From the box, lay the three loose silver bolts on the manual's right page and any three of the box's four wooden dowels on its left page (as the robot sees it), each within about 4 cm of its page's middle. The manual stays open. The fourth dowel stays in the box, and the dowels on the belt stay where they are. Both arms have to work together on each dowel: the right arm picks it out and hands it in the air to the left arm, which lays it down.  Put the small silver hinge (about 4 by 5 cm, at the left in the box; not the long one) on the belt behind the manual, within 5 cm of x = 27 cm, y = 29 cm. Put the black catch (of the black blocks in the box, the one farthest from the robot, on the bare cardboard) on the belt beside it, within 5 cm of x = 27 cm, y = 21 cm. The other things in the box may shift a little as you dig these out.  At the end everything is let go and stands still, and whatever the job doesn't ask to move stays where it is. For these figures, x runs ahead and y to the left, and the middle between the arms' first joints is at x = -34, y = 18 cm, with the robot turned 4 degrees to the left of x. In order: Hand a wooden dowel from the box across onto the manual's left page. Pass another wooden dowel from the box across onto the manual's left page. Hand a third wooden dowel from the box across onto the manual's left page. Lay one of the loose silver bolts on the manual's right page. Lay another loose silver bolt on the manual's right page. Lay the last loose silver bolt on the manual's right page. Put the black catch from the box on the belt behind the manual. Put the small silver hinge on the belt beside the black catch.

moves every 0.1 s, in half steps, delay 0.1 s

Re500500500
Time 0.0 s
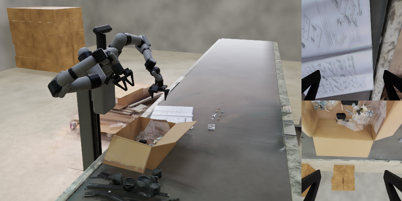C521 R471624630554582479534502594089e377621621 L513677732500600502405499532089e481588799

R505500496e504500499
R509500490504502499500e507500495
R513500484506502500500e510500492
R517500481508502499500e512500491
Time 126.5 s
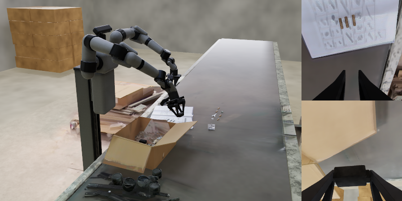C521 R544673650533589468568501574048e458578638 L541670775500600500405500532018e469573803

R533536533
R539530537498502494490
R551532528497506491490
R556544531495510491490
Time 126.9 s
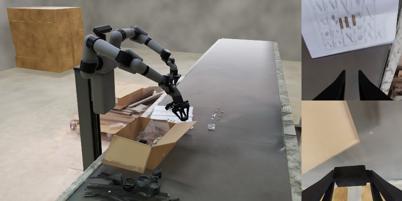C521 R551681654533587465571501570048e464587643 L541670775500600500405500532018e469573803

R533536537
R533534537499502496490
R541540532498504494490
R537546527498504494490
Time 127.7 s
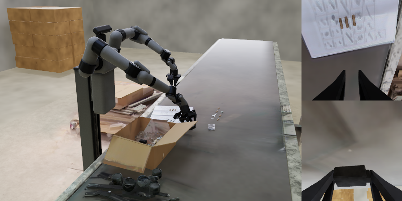C521 R563700662533585459576501565048e473606660 L541670775500600500405500532018e469573803

R513522519
R514520514
R512520509
R508514510
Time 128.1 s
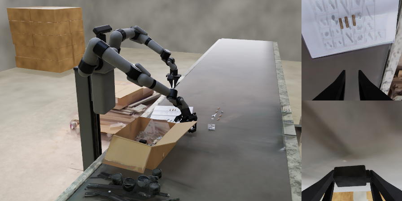C521 R564705663534585460576501565048e475611666 L541670775500600500405500532018e469573803

R509510512
R510508509
R508508505
R506510506
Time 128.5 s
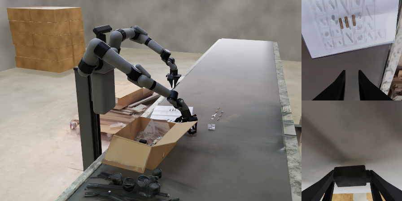C521 R565707663534585460576501566048e475613669 L541670775500600500405500532018e469573803

R506510506
R506508506
R505504509
R503500509
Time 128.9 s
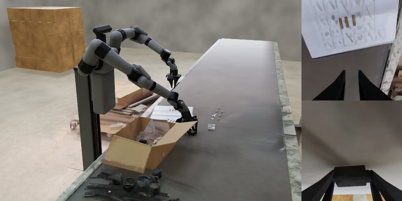C521 R565709663534585460576501566048e476614672 L541670775500600500405500532018e469573803

R503498509502498499517
R505498507502500499517
R505498507501500497516
Re498504494
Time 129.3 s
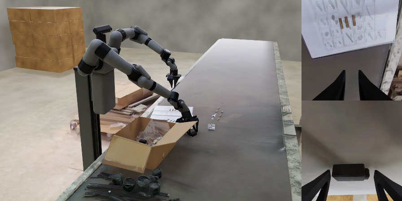C521 R565709664534585460575501566062e476614673 L541670775500600500405500532018e469573803

Re499502492
R503498501
R500500489
R501500491
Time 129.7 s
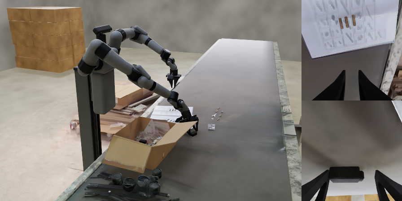C521 R566709666535585462574499567064e476614673 L541670775500600500405500532018e469573803

R498500494
hold
hold
hold
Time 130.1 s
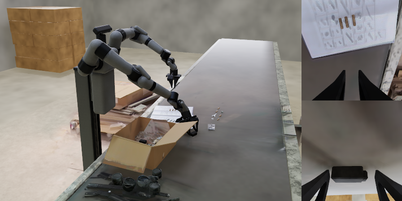C521 R566709665535585461575500566064e476614673 L541670775500600500405500532018e469573803

hold
hold
hold
hold
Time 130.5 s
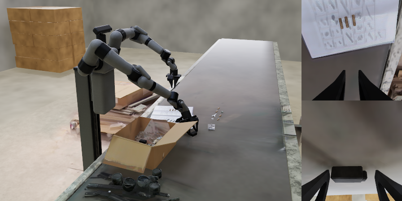C521 R566709665535585461575499566064e476614672 L541670775500600500405500532018e469573803

hold
R498492501
R497484503
R498476501
R499474496
R495472491
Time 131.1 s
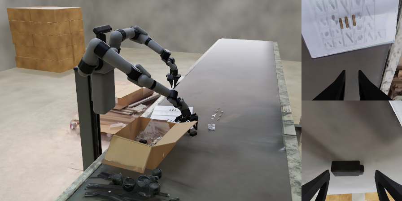C521 R565706667535585462575499566064e475612668 L541670775500600500405500532018e469573803

R492468490
R482440479
R472416465
R459412451510510505500
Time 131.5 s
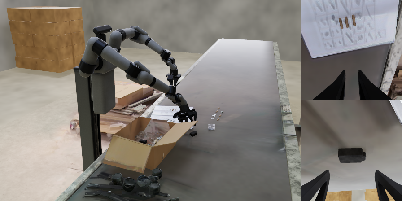C521 R562697667535586463574499567064e473605659 L541670775500600500405500532018e469573803

R451420441520520508500
R440432441526524512500
R438434448528524511500
R438434452529522511500
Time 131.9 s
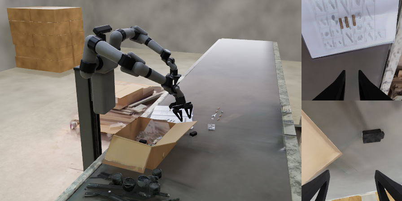C521 R551683658525593472582495557064e465590644 L541670775500600500405500532018e469573803

R435436456531522510500
R433442452529524511500
R433448450530524512500
R437464450528520511500
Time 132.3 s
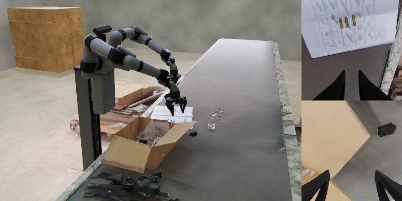C521 R538671650514598490591491541064e453580632 L541670775500600500405500532018e469573803

R441476449525518510500
R451488460520514508500e451498465
R451494465522514507500e452504467
R443504466524516508500
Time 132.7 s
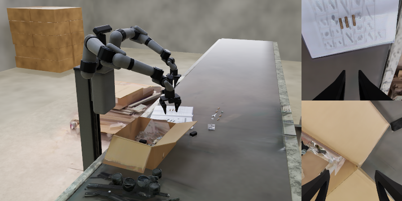C521 R527665642508600505595490529064e442577624 L541670775500600500405500532018e469573803

R446510462521516510500
R445514460521516510500
R441520466525514510500
R447520466522514509500
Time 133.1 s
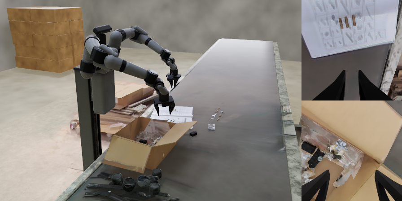C521 R517666635504598520598493517064e434578619 L541670775500600500405500532018e469573803

R451528465522518509500
R452536467527520509500
R463532475520514508500
R476550485510510505496
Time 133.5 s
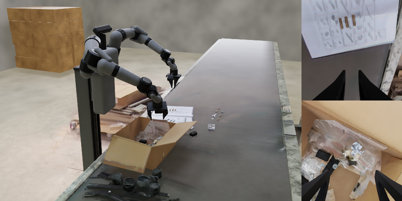C521 R507671629501594535600497505064e428581616 L541670775500600500405500532018e469573803

R493562505507506502500
R499550509507504502500
R509552520
R523550523
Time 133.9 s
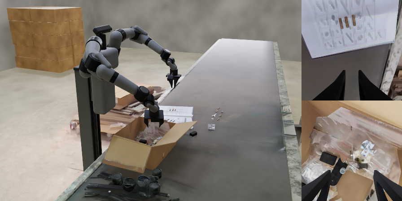C521 R504681628499592539600501500060e429586615 L541670775500600500405500532018e469573803

R527554526
R516542520
R514532510
R517528505
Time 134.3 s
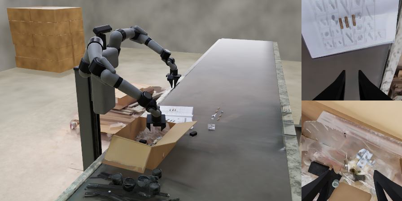C521 R507689633499591540600501501060e434591616 L541670775500600500405500532018e469573803

R516526509
R512526510
R511520507
R511518502
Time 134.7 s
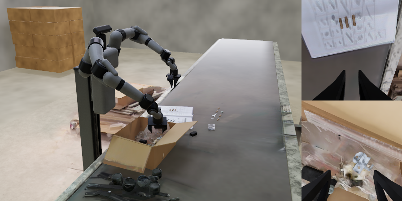C521 R508693634499592540600501501060e436594616 L541670775500600500405500532018e469573803

R510516503
R510516505
R510516505e504518499
R511514502e502518499
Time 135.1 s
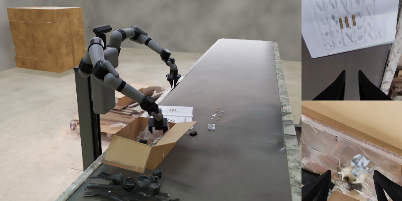C521 R510695635499592540600500501060e437596616 L541670775500600500405500532018e469573803

R503512503
R499508504
R501504504
R503502503
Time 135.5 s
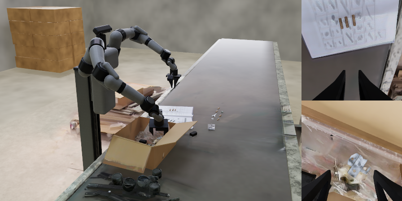C521 R510696634500592540600500500060e437598616 L541670775500600500405500532018e469573803

R501504504
R501502504
hold
hold
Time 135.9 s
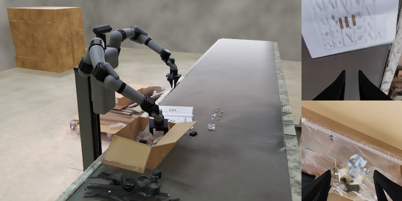C521 R510697635500592540600500500060e438598616 L541670775500600500405500532018e469573803

hold
R506506504
R510512509
R513516512500500500495
R512518504500500500495
R510518498
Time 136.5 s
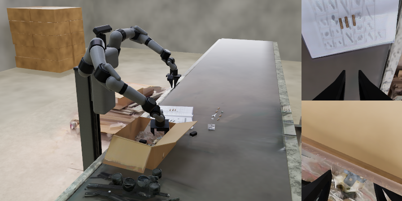C521 R512699637499592540600500502056e439600617 L541670775500600500405500532018e469573803

R506518498
R502516499
R504512499
R503510497
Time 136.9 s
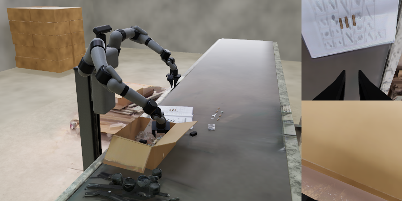C521 R513702638499592540600500501055e441602618 L541670775500600500405500532018e469573803

R503508497
R501506497
R503504497
R503504497
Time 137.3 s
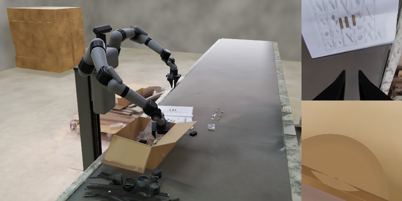C521 R513703638499592540600500501055e441603618 L541670775500600500405500532018e469573803

R503502497
R501502496499502498460
R501502496499502498460
R501502496499502498460
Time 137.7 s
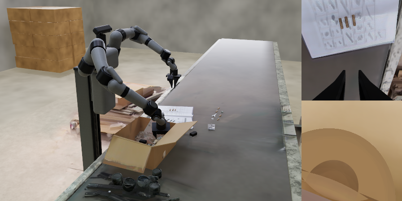C521 R514703638500592540600500501046e441604618 L541670775500600500405500532018e469573803

R499500496500500500460
R499500496500500500460
R494496494
R489490493
R487478494
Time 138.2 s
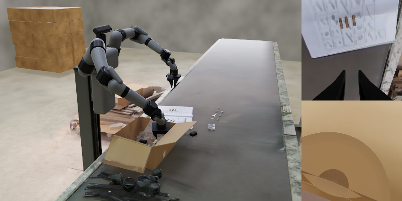C521 R514703638500592540600499501046e441603618 L541670775500600500405500532018e469573803

R484470491
R486458492
R486454492
R492468495
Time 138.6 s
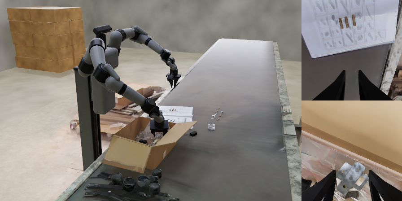C521 R511698636500592540600499502046e438599617 L541670775500600500405500532018e469573803

R494486496
R494498502
R495498504
R497496503
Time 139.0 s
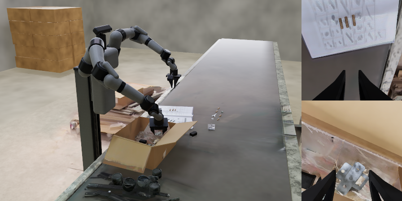C521 R510695635501592539600498502046e437597616 L541670775500600500405500532018e469573803

R497496503
R497498503
hold
hold
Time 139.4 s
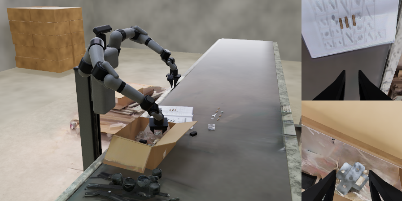C521 R510695636501592540600499501046e436596616 L541670775500600500405500532018e469573803

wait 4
R495472491
R488446483
R502416482501514497490
R516404490502526495490
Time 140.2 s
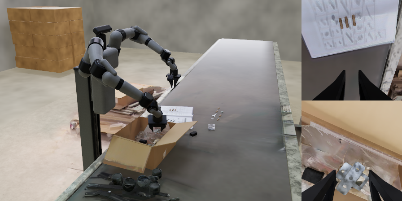C521 R508688635501591541600500499046e434592615 L541670775500600500405500532018e469573803

R535410513502532495490
R550422526504538494490
R561454538504534492490
R564478542504530492490
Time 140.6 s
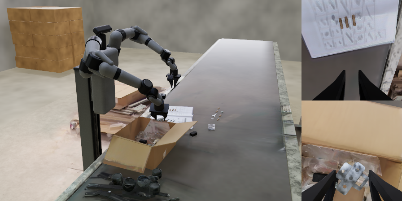C521 R514672637512590541597499475046e430584616 L541670775500600500405500532018e469573803

R559490540504524494490
R561498550504520494490
R565508549504524494490
R565512549505524496490
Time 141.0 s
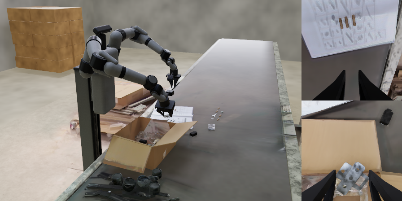C521 R525670644522589540590497457046e435585617 L541670775500600500405500532018e469573803

R564518542505526496490
R568522539504528494490e546550515
R562526541504526494490e544552516
R559532545505524496490
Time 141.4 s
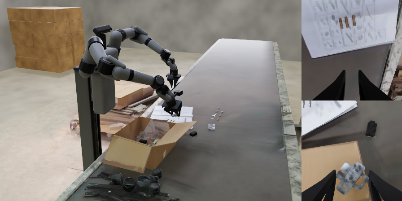C521 R538673652532587538581496441046e444592620 L541670775500600500405500532018e469573803

R559534540505526496490
R561530539505526496490
R561530544505526496490
R563532543505526496490
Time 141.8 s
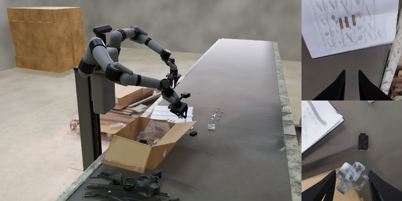C521 R549679659540585534569497427046e452601625 L541670775500600500405500532018e469573803

R561532544505526496490
R556532543505526496490
R559534545505528496490
R558532543506526498490
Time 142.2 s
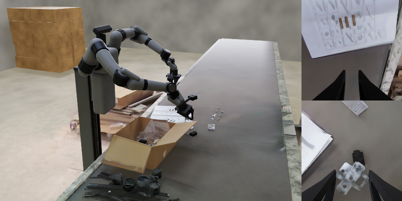C521 R560685665548583528554497416046e461610634 L541670775500600500405500532018e469573803

R552540545506524498490
R552544543503522497490
R543542536501518497490
R531546531501508497490
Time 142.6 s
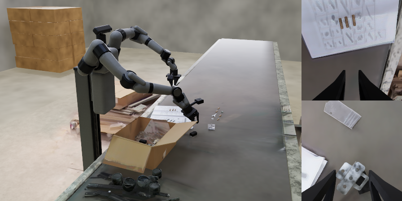C521 R570693672552582522539500408046e469617647 L541670775500600500405500532018e469573803

R523548523
R513548519
R507534519
R508524521
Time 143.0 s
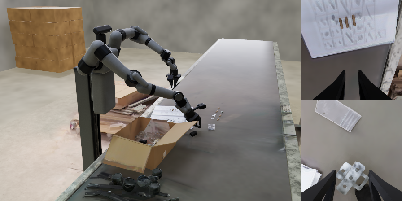C521 R574702673554582520536499407046e474619659 L541670775500600500405500532018e469573803

R509522518
R505524515
R500524517
R497522514
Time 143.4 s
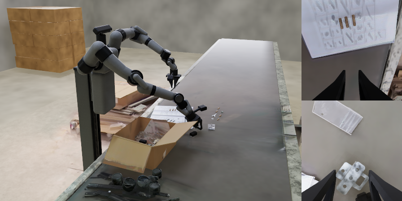C521 R576705674554581520536499407046e476620664 L541670775500600500405500532018e469573803

R501516515
R505512513
R504512516
R502514516
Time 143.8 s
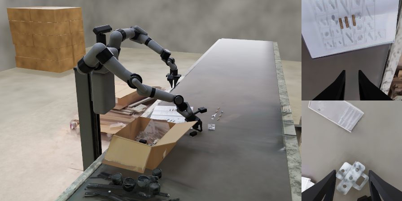C521 R577708674554582520536499407046e475624665 L541670775500600500405500532018e469573803

R501512515
R500508513
R500504511
R501498508500500500517
